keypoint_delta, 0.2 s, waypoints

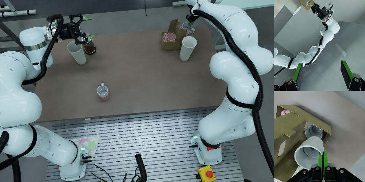R 311 943 856, -10 99 -5, 81 11 58, 4. L -237 774 688, 98 0 19, -14 -67 73, 76. Camera 1131, -2 92 40, 100 2 0

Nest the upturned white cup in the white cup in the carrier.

R487518504503501500495500495 L500500500500503497499497503
